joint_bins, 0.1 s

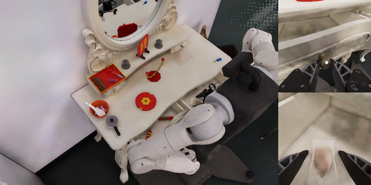R joints -25 -40 -60 -119 69 -23 -53, 213 -139 36, 56 32 -76, 50 -87 0, 75. L joints 52 -31 51 -116 -38 -35 72, 150 176 53, 74 -26 -62, -33 -94 0, 22. Camera -124 614 1357, 41 -33 -85, -63 -77 0

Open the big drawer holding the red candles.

128 128 128 128 128 128 128 232 136 130 122 129 133 130 128 0
